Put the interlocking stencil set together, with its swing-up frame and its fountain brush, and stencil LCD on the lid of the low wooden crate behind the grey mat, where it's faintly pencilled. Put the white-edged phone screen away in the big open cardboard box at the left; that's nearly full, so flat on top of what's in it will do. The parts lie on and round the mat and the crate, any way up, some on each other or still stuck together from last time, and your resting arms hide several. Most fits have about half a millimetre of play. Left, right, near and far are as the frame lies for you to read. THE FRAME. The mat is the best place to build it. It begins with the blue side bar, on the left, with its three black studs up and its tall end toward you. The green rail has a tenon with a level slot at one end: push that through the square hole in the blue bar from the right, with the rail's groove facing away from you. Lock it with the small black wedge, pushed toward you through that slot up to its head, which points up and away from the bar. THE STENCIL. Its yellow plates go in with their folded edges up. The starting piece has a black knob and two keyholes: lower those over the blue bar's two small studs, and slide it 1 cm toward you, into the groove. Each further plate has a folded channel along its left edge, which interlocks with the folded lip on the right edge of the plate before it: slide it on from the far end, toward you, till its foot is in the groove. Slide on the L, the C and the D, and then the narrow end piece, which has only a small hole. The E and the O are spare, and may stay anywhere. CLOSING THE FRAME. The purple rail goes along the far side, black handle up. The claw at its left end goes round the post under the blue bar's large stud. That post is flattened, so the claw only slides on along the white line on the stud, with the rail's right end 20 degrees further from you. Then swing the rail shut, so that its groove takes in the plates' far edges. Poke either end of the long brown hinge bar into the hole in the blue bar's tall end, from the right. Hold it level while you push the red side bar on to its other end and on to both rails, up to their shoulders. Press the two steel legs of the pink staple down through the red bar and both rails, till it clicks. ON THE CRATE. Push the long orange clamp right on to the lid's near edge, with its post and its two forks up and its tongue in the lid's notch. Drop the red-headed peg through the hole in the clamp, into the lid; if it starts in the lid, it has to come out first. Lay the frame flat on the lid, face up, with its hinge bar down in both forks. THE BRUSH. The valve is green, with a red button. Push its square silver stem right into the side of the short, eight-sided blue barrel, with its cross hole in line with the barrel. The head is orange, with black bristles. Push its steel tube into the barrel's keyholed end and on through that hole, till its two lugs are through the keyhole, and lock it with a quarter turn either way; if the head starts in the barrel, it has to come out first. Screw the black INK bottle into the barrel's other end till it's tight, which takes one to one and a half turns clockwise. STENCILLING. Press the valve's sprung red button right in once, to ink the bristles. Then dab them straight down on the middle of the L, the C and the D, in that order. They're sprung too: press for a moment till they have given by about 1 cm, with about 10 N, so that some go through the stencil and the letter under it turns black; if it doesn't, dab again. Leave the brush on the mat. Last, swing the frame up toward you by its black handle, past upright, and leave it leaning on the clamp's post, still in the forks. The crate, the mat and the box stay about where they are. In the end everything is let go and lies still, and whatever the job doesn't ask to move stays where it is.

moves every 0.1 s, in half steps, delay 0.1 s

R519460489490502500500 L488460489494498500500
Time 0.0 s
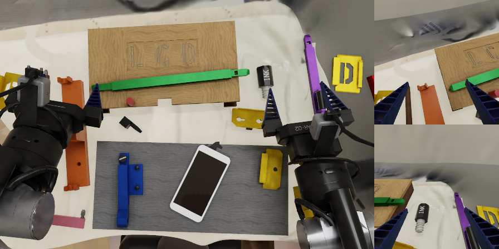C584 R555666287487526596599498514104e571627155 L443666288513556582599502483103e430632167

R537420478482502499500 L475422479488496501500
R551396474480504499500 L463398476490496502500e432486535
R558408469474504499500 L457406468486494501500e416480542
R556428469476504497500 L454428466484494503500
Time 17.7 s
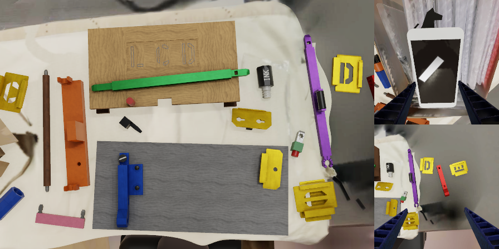C584 R604624257499591542600500500104e620576172 L359662247499600500435499576078e374560190

L496506502
hold
hold
hold
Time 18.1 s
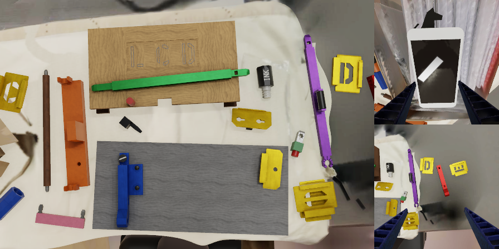C584 R604624257499591542600500500104e620576172 L358663247499600500433499575078e374561190

hold
L500504500
L500510500
L500514500
L498516500
L498516500
L500500500
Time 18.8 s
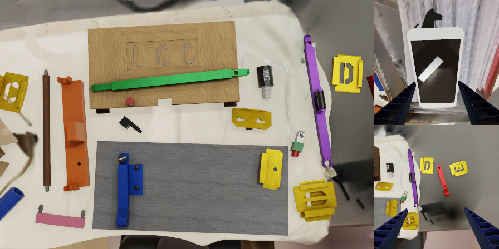C584 R604624257499591542600500500104e620576172 L358665248499600501433499575078e374563191

L500500500
L500500500
L500498500
hold
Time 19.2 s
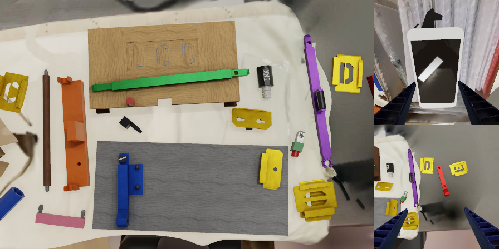C584 R604624257499591542600500500104e620576172 L358665248499600500433499575078e374563191

hold
L502500500502500500514
L502500500502500500512
L500500498500500500510
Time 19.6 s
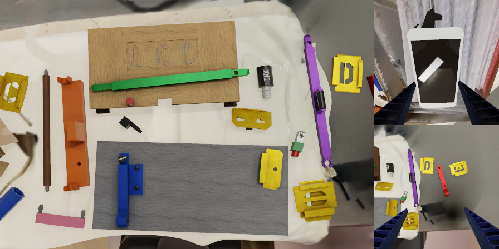C584 R604624257499591542600500500104e620576172 L358665248499600501434499575083e374563191

hold
hold
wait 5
L500466500
L500432500
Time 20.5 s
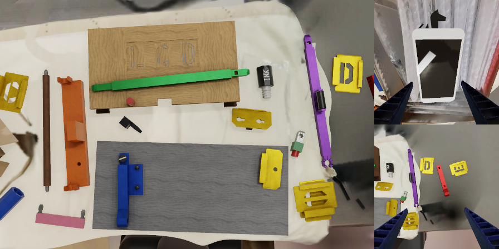C584 R604624257499591542600500500104e620576172 L358663247500600501434499575088e374561190

L525444511500502500460
L557474523498506500460
L563488521498510498466
L563494523502510498485
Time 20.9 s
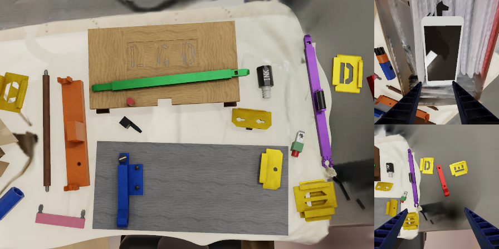C584 R604624257499591542600500500104e620576172 L365656250499600500435500576052e375557190

L565502523500510500495
L573504526500512498500
L543500516500508498500
L541500516500508500500
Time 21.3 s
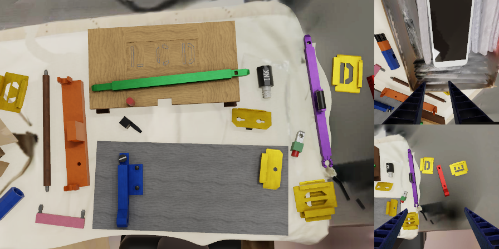C584 R604624257499591542600500500104e620576172 L377656254501600500440500580042e375559193

L555504521500508502500
L573506526500510498500
L541502514500508498500
L541502514502508500500
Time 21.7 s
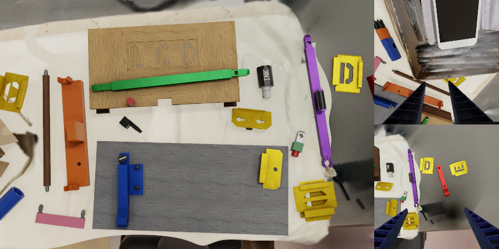C584 R604624257499591542600500500104e620576172 L388657258501600500445501583042e376563196

L555504519500508500500
L573504524500510498500
L539500516
L541502516500508500500e509526518
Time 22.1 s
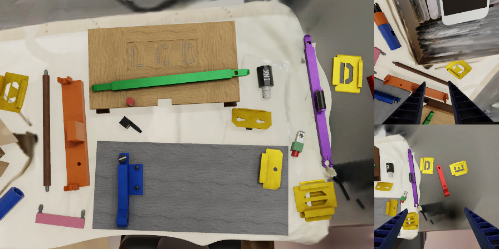C584 R604624257499591542600500500104e620576172 L399658261502600500449500586042e378567200

L553504519500508502500e515536527
L573504526500510498500
L541500516500506498500
L539500516502506500500
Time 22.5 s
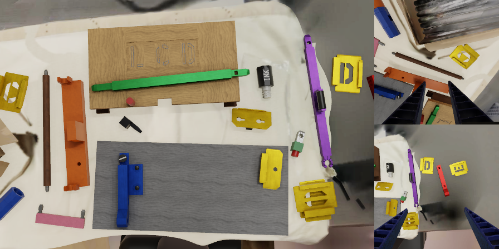C584 R604624257499591542600500500104e620576172 L410659264502600500454501589042e381573206

L551504520500508502500
L571504523500510498500
L539502516
L537502516500506502500
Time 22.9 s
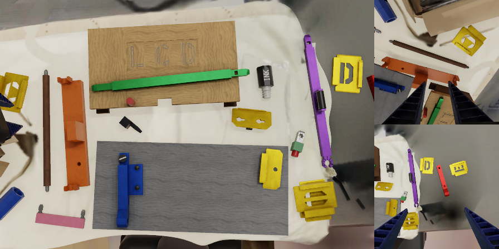C584 R604624257499591542600500500104e620576172 L422660268503600500459501591042e386577212

L551504520500508502500
L571504525502510498500
L535502516
L537502516500506500500
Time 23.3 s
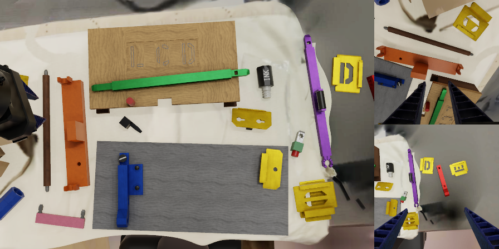C584 R604624257499591542600500500104e620576172 L432661272503600500464501593042e391580218

L551504520500508502500
L571504525500510500500
L537500516
L537500516500504500500e531518520
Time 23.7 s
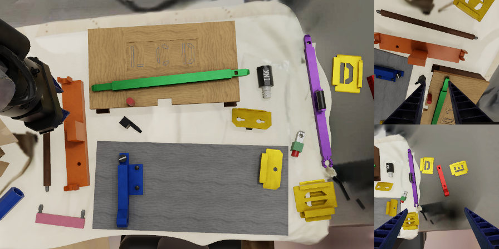C584 R604624257499591542600500500104e620576172 L443662275504600500469501595042e399584224

L551504520500506500500e545522526
L571504523502510498500
L535500518502506502500
L537502516500506502500
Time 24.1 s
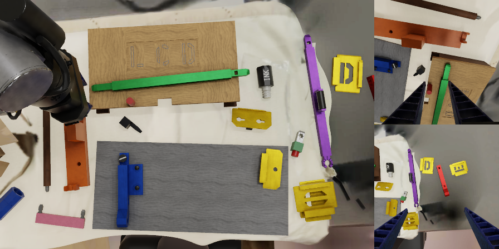C584 R604624257499591542600500500104e620576172 L453662279504600500474501596042e406587228

L551504522500508502500
L569504523500510500500
L535502516
L535502516502504500500
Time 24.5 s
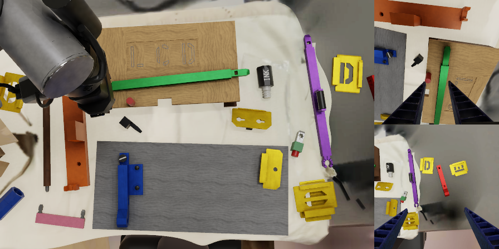C584 R604624257499591542600500500104e620576172 L464663282504600500479501598042e416588233

L551504522502508500500
L565502523500510500500
L537502518
L527502515502502500500
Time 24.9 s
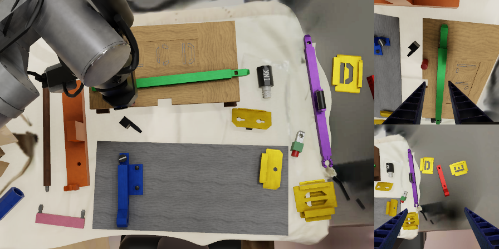C584 R604624257499591542600500500104e620576172 L474664285505600499484501599042e426588237

L529502515502504500500
L531500514
L521500511500504500500
L516500509
